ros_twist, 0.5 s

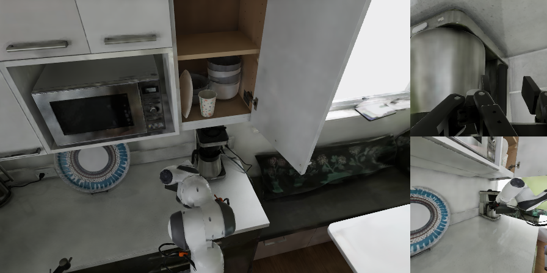R 657 -16 166, 66 -36 -66, 50 87 3, 34. Camera -340 73 1254, 75 -14 -64, -19 -98 0

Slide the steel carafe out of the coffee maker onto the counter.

twist: {linear: {x: 0.030, y: -0.015, z: 0.005}, angular: {x: -0.05, y: -0.12, z: 0.03}}
gripper: {position: 0.034}
